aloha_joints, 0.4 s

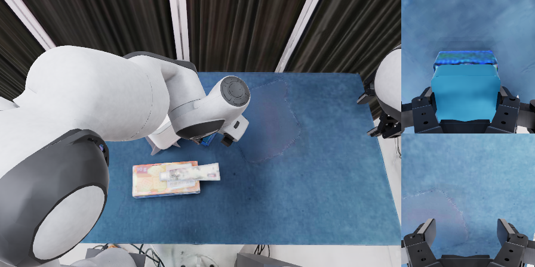R joints 4 -26 -14 -138 -6 113 29, 407 -332 331, 0 0 -100, -98 -17 0, 68. L joints -1 18 -26 -135 40 146 10, 447 33 61, 11 20 -97, -89 45 -1, 56. Camera 123 14 864, 36 3 -93, 10 -100 0
[-0.022, 0.322, -0.460, -2.364, 0.701, 2.549, 0.177, 0.66, 0.074, -0.450, -0.240, -2.416, -0.113, 1.977, 0.507, 0.80]

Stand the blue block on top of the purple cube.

[-0.032, -0.245, -0.528, -2.720, 0.186, 2.451, 0.441, 0.18, 0.145, -0.512, -0.143, -2.554, -0.080, 2.048, 0.661, 0.75]
